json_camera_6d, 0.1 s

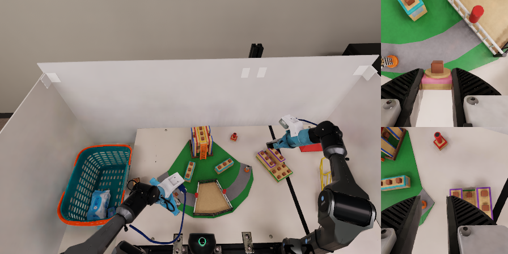R 357 72 859, -39 22 89, 87 -24 44, 29. L -73 292 822, 29 36 89, 64 62 -46, 31. Camera 905, -1 -63 -78
{"right": {"position": [0.357, 0.072, 0.859], "rotation": [-0.309, -0.946, 0.101, 0.868, -0.237, 0.437], "gripper": 0.029}, "left": {"position": [-0.073, 0.292, 0.822], "rotation": [0.717, -0.696, 0.052, 0.636, 0.621, -0.457], "gripper": 0.031}}

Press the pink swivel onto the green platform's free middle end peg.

{"right": {"position": [0.309, 0.086, 0.851], "rotation": [-0.262, -0.957, 0.128, 0.840, -0.161, 0.518], "gripper": 0.028}, "left": {"position": [-0.057, 0.258, 0.821], "rotation": [0.737, -0.668, -0.102, 0.556, 0.685, -0.470], "gripper": 0.000}}
